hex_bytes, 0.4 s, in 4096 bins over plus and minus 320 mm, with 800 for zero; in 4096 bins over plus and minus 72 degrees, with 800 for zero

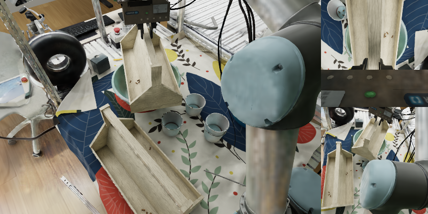R -46 407 634, 1 100 0, -98 0 -21, 22. Camera 705, 1 79 61, 100 -1 0

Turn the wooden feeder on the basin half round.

7FD8018067F97F8BE8FFF
